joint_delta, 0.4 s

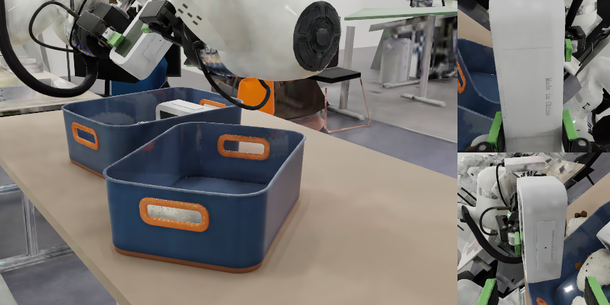R joints 17 1 9 -135 106 114 -96, 434 34 218, 2 99 -12, 77 -9 -63, 74. L joints -22 -1 23 -143 -85 92 104, 423 148 193, -3 -100 -6, -77 -2 64, 47. Camera 34 -756 327, 51 80 -30, 84 -54 1

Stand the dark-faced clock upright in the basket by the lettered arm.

R495518496500524459474499 L494511494491466479520461
